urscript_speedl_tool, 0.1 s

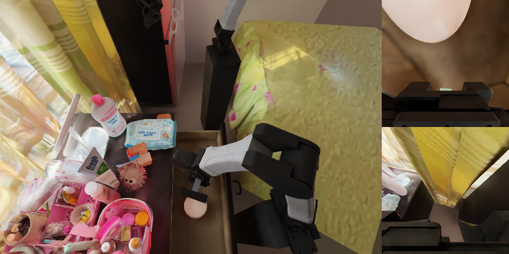R -167 486 729, -71 69 -16, -22 0 98, 74. L 54 775 267, 4 97 25, -95 -5 32, 21. Camera 714, 0 88 47, 100 0 0

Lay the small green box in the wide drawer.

speedl(in_tool([0.000, 0.000, 0.000, 0.00, 0.00, 0.00]), a=5) # right
rq_move(0) # right
speedl(in_tool([0.015, -0.004, 0.059, 0.04, -0.03, -0.06]), a=5) # left
rq_move(217) # left
